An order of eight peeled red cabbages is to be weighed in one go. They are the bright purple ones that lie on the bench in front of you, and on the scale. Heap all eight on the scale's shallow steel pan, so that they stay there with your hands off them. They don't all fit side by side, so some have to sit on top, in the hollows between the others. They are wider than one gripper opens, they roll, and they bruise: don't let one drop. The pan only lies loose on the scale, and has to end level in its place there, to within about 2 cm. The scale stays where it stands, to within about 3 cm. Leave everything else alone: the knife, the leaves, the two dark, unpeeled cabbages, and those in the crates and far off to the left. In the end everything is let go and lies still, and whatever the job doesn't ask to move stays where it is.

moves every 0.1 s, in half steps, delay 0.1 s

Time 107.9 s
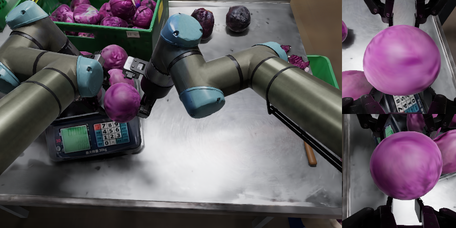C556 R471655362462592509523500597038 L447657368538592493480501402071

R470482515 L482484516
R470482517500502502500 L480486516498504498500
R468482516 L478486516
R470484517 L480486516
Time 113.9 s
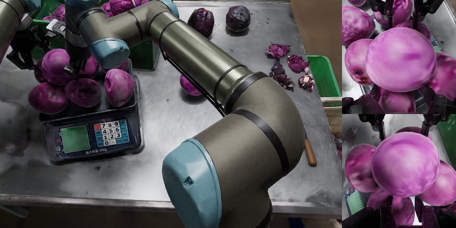C556 R420652396464592513532500595038 L392653405537592489471500404071

R513478495 L485482506
R506476497 L492480503
R500472498 L496474502
R500464498 L498468500
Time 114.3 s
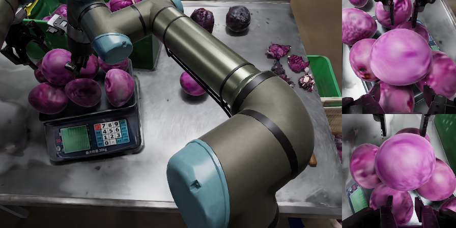C556 R422648395464592512532500595038 L391649405537592488471500404071

R498464500 L498466500
R498464500 L498466500
R498462500 L498466500
R500468498 L498464500
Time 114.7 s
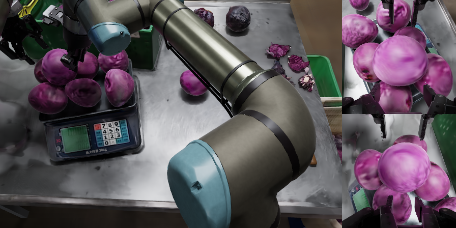C556 R422642395464592513532500595038 L391644405537592488471500404071

R500468498 L498466500
R498466500 L498466500
R498464500 L498466500
R498464500 L498464500
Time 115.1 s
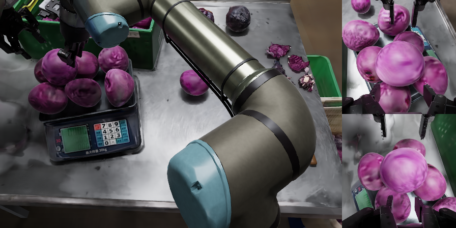C556 R422635395463592513532499595038 L391638405537592488471500404071

R500482498 L498474500
R498482500 L498476500500502500510
R498478500 L498474500500502500510
R498470500 L498468502500502500510
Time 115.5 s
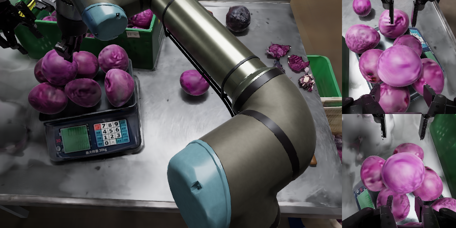C556 R422630395463592513532499595038 L390632405537592488470500405080

R498486500 L498484502
L498496502
R498504500
hold
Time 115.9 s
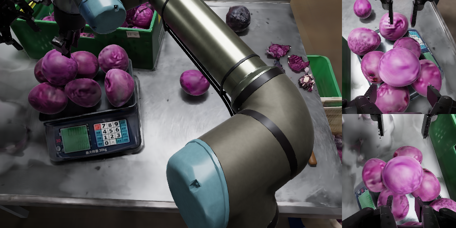C556 R422628395463592513532500595038 L390630406537592488470500405081

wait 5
R507504505
R526516519498496500500
R556532541498494498500
R588544560498490498500
R617560572498486498500
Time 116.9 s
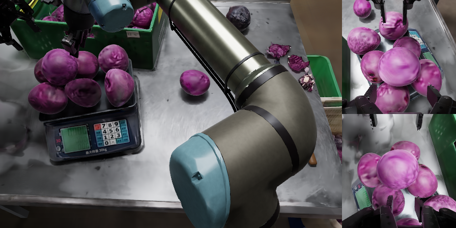C556 R430634401464593510529501596038 L390631406537592488470500405081

R642566581498482500500
R662574581498480500500
R678580579498480502500
R691582570498480504500
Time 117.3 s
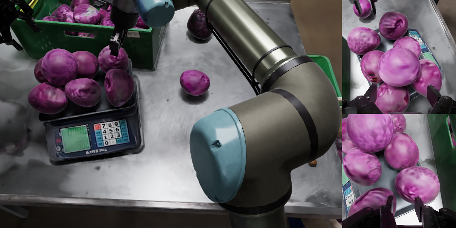C556 R458648416464593504517503599038 L390631406537592488470500405081

R699584559497480506500
R700582545499480508500
R696578532501480510500
R685570519503482512500
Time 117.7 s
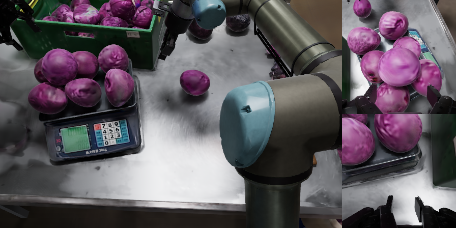C556 R494664425459591497504505600038 L390631406537592488470500405081

R672564508505484513500
R653556497505488513500
R632548493505490513500
R606536490505492511500
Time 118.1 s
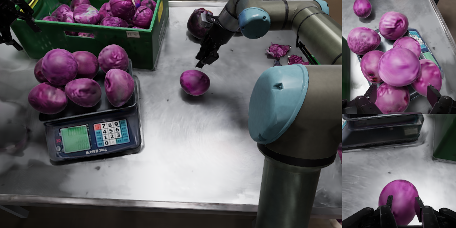C556 R523676425452588495495503600038 L390631406537592488470500405081

R580526491505494509500
R549512494504496504500
R523502497
R506496499
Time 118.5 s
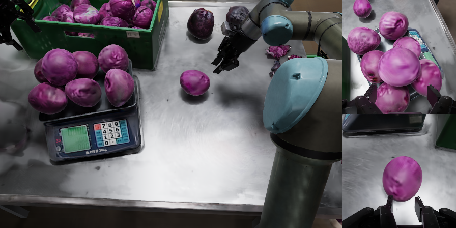C556 R534680424449586495492501600038 L390631406537592488470500405081

R500496498
hold
hold
R502496500
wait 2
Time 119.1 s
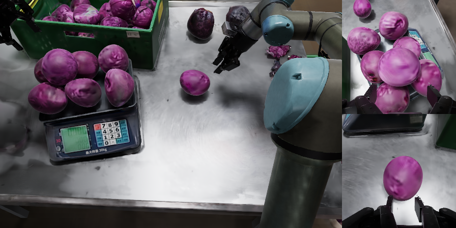C556 R534680424449586495492500600038 L390631406537592488469500405081

hold
L508500503
L533500512500496502500
L569502526499492506500
L609500537499488510500
L636498540498484514500
L659498538498482514500
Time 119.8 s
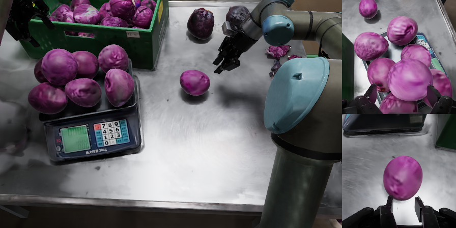C556 R534680424449586495492500600038 L407631412533594489476497403081

L671498534501480512500
L678496526503480510500
L675494516505480509500
L662492506505480507500
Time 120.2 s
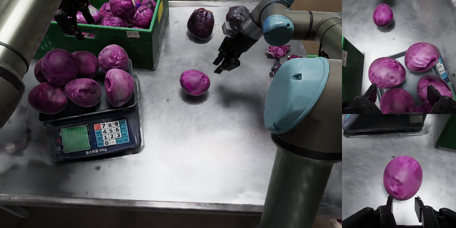C556 R534680424449586495492500600038 L439632417527596494489497401081

L641492500504484504500
L609494496502486502500
L571494496502492502500
L530496497
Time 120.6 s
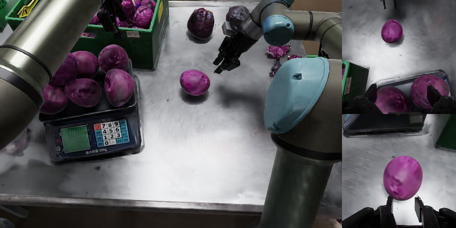C556 R534680424449586495492500600038 L460631417525597498498498400081

L508494499
hold
hold
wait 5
L517522508
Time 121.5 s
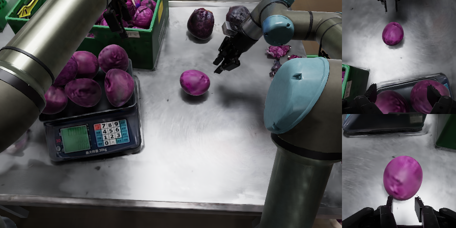C556 R534680424449586495492500600038 L461631417525597499498499400081

L562578525500494504500
L620654542499486508500
L661712538499480510500
L671728522501480510500
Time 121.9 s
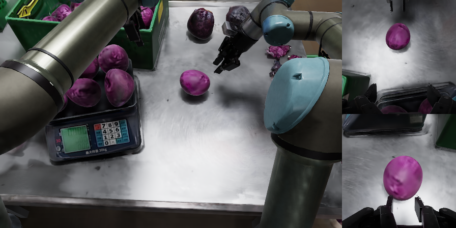C556 R534680424449586495492500600038 L478652423521598500505499400081

L649704501501484508500
L602640491501488506500
L545568493500494502500
L512520497
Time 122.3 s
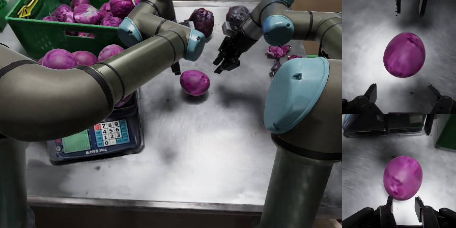C556 R534680424449586495492500600038 L499680423518598503514501401081

L500506500
L500506500
L500506498
L500506498
L500504498
hold
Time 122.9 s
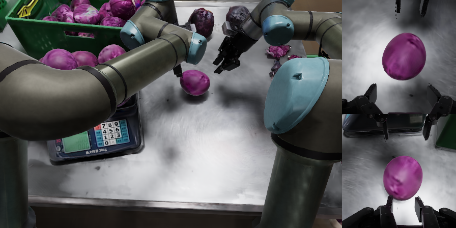C556 R534680424449586495492500600038 L499680423518598503514500401081

hold
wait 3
R498512500500500500516 L502512500
R496524500500500498516 L502524500
R496534500500498498515 L502532500500502498500
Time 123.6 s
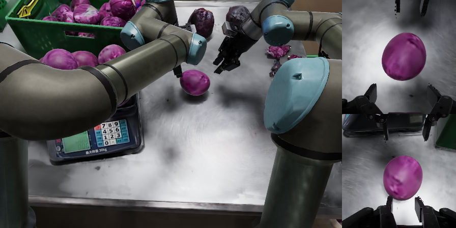C556 R534681424449586496492500600051 L499682423518598503514500401081

R494538499 L500532500
R494538499500498498500 L500532500500502496500
R494538499 L500534500
R494538497498498496500 L500534500
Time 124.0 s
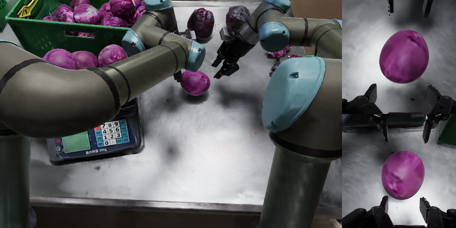C556 R533686424451587496491499600053 L500688422520598503513500401081

R496536498 L500532500500500498500
R496538498 L500530500
R498536500 L500532500
R498540500 L498532502
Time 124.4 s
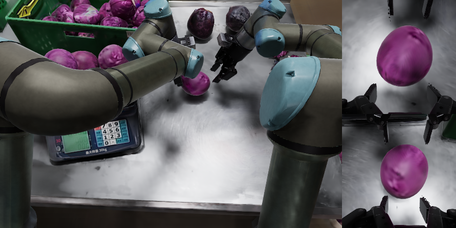C556 R533692424452587495490500600053 L500694422520598503512500401081

R498538500 L498534502
R498540500 L498532502
R498538498 L498534500
R498538498 L498532500
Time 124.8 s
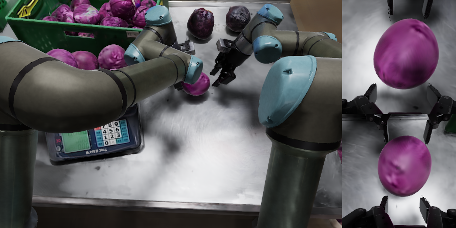C556 R533698424452587495490500600053 L500700422520598503512500401081

R498536498 L498530500
R498526500 L500520502
R498516498 L500510502
R488512499 L510504501
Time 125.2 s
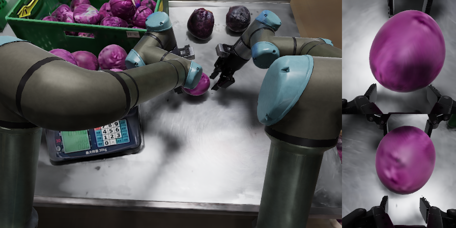C556 R533702424452587495490500600053 L500704422520598503512500401081

R478512498 L518504502
R478512499 L520504502
R482506498 L516500502
R484506498 L516498502
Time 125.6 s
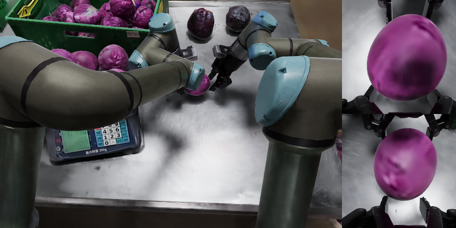C556 R530703424452587495490500600053 L502705422520598503512500401081

R484504498 L514498502
R488504499 L510498501
R490502497 L508494499
R490502497 L508492499
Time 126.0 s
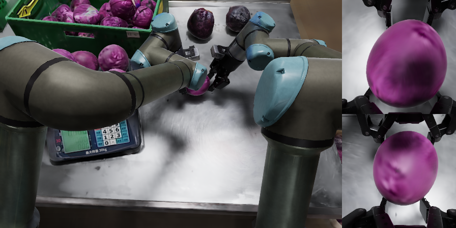C556 R528703424452588495490500600054 L504705422520598503513500401081

R490490497 L506482499
R490476499 L504470498
R490466499 L504460500
R490464501 L506458501
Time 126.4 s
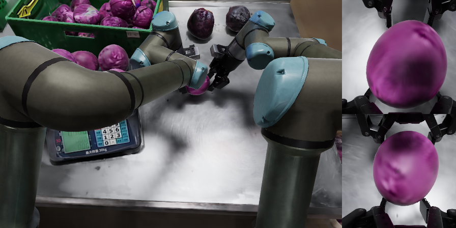C556 R528701423452588495490501600054 L504702422520598502513500401081

R488470501 L504464500
R486474500 L502468500
R488484501 L502478500
R490490501 L504484500
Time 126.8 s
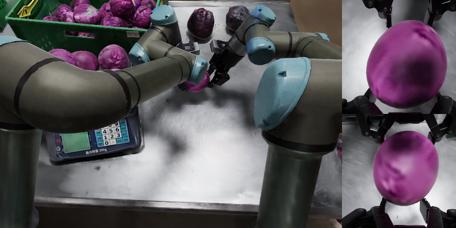C556 R527697423452588495491501600054 L503698422520598502513500401081

R492496501 L506490501
R492496501 L506490501
R492496501 L508490501
R492496501 L506492501
R492496501 L506492501
R492496499 L506492501
R492496499 L506492501
R492496499 L506492501
R492498501 L506492499
R492498501 L506492501
R492498501 L506492501
R494498501 L508492501
R494498501 L508492501
R484490498 L500484498
R476482497 L493476495
R470476495 L487472494
R470474497 L486470496
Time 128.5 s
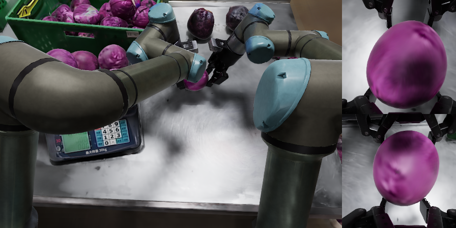C556 R525694423452588495491501600054 L501696422520598503513500401081

R468474494 L487470494
R466472494 L485468494
R466472494 L485470494
R466472494 L485470494
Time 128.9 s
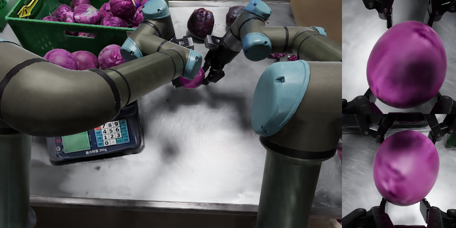C556 R521690422452588495491501600054 L497692421520598503513500401081

R466472494 L483470494
R466472494 L483468494
R468472496 L485470494
R468474496 L485470494
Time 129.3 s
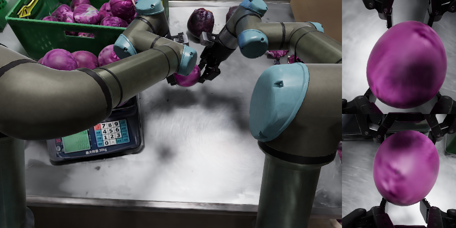C556 R517686421452588495491501600054 L493687420520598503513500401081

R468474494 L485470494
R466472494 L485470494
R468470494 L485470494
R466472494 L483470494
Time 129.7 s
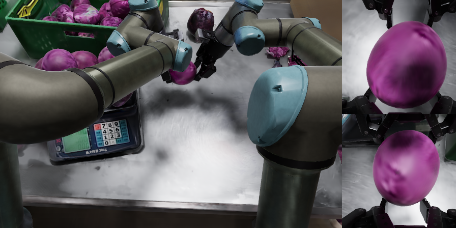C556 R513682420452588495491501600054 L489683419520598503513500401081

R466472494 L483470494
R466472494 L483470494
R468472494 L487472494
R468472494 L485472494
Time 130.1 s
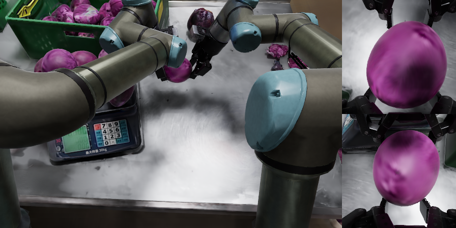C556 R509678419452588495491501600054 L485679418520598503513500401081

R468472494 L485472494
R466472494 L483470494
R466472494 L483470494
R466472494 L483470494
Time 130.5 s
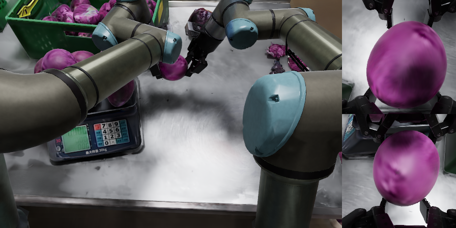C556 R505674418452588495491501600054 L481675417520598503513500401081

R466470494 L483470494
R466472494 L485470492
R468472494 L485472492
R468472494 L485472492
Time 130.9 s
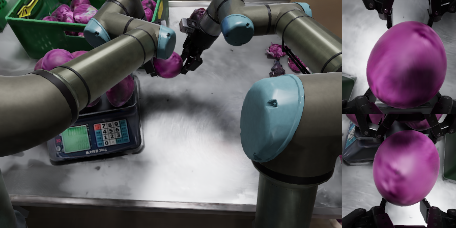C556 R501670417452588495491501600054 L476671416520598503513500401081

R468472494 L485470494
R466472494 L483470494
R466470494 L485470494
R466470494 L485470494
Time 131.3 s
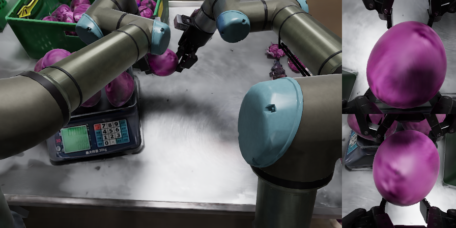C556 R496666416452588495491501600054 L472667415520598503513500401081

R468470494 L485470494
R468470494 L485470494
R468472494 L485470494
R468472494 L485470494
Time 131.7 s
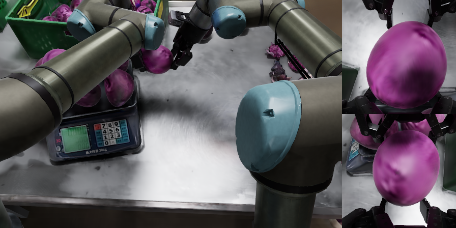C556 R492661415452588495491501600054 L468662414520598503513500401081

R466472494 L485472494
R466472494 L483470494
R466472494 L483472494
R466472494 L483470492
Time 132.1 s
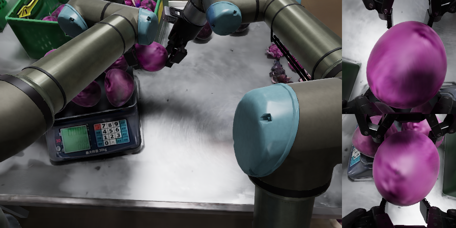C556 R488658414452588495491501600054 L464659414520598503513500401081

R466472494 L483470492
R466472494 L483470492
R468472494 L485472494
R466476494 L483474494
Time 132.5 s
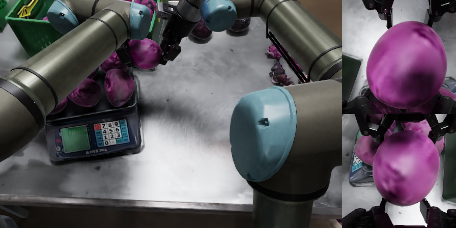C556 R484654413452588495491501600054 L459655413520598503513500401081

R465478492 L481476492
R461480491 L479478492
R463480492 L479480492
R461480491 L477480491
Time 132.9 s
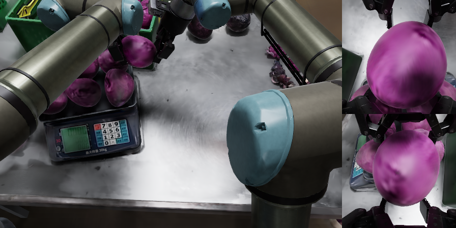C556 R479651412452588495491501600054 L454652412520598503513500401081

R461484491 L479480492
R461486491 L477480491
R462486494 L479480492
R462488494 L479480492
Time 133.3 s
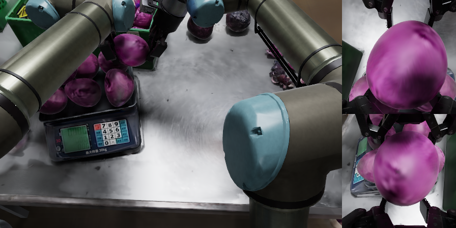C556 R473648411452588495491501600054 L449650410520598503513500401081

R462488494 L479482492
R461490491 L479484492
R461490491 L477484491
R461490491 L477484491
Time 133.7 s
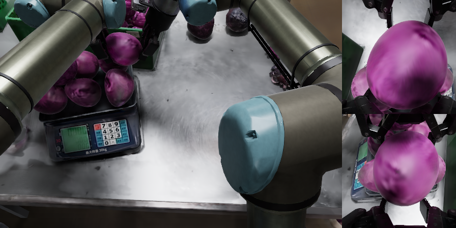C556 R468646410452588495491501600054 L444648409520598503513500401081

R461490491 L477484491
R461490491 L477484491
R463490492 L479484492
R461492491 L477486491
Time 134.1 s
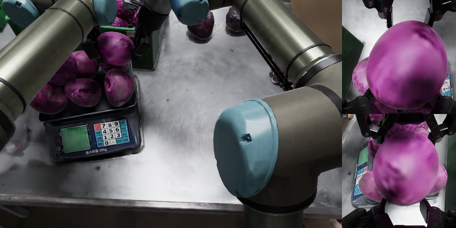C556 R463644408452588495491501600054 L438646408520598503513500401081

R461494491 L477486491
R459496491 L475488491
R459496491 L475488491
R459496491 L475490491
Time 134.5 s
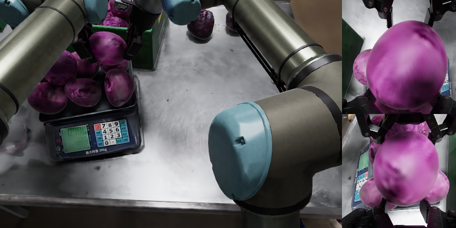C556 R457643407452588495491501600054 L433645407520598503513500401081

R459496491 L477488491
R461496491 L477490491
R461496491 L477488493
R461498491 L477492493
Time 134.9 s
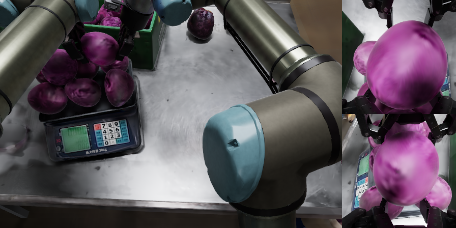C556 R451642406452588495491501600054 L427644405520598503513500401081

R461502491 L477494491
R467512492 L483504492
R470520495 L487514494
R478530496 L494522497
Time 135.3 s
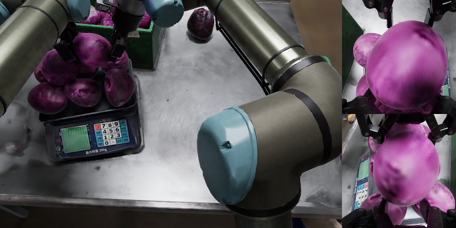C556 R447643405452588495491500600054 L422645404520598503513500401081

R484534496 L500526498
R490532497 L506526497
R490530499 L506524499
R490526499 L506522499
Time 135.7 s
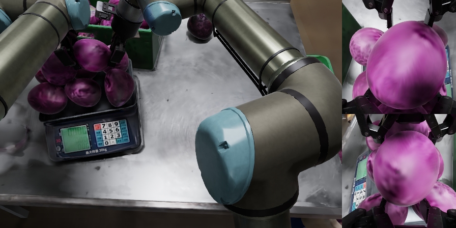C556 R446649405452588495491501600054 L421650404520598503513501401081

R490524499 L506518499
R492520497 L506516499
R492516499 L506512499
R494514499 L506510499
